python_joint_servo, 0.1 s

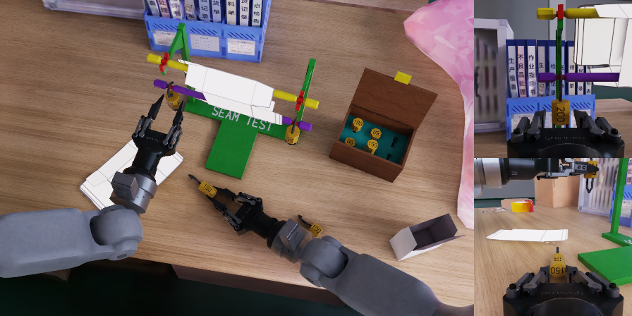R joints -18 58 -68 85 52 17 -1, 465 131 14, 41 89 -22, 91 -42 0, 23. L joints 6 -25 79 -108 -60 -35 -52, 596 247 167, 100 -10 0, -10 -100 0, 44. Camera 92 -6 1163, 38 8 -92, 21 -98 0
right.servo_j([-0.317, 1.006, -1.189, 1.486, 0.903, 0.292, -0.011])
right.gripper.move(0.023)
left.servo_j([0.108, -0.439, 1.375, -1.887, -1.053, -0.617, -0.906])
left.gripper.move(0.044)

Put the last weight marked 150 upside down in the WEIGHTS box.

right.servo_j([-0.308, 1.005, -1.188, 1.483, 0.893, 0.300, -0.028])
right.gripper.move(0.013)
